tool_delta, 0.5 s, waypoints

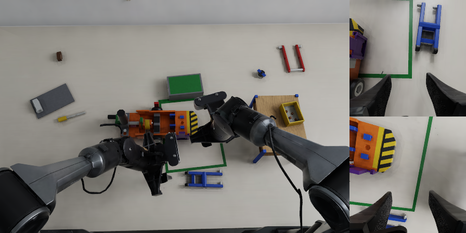R 118 774 286, 0 99 16, 95 -4 29, 59. L -25 804 203, 43 90 7, 16 0 -99, 56. Camera 850, 0 91 41, 100 0 0

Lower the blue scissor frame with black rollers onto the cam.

R465482494515492571501 L500500500500500500501
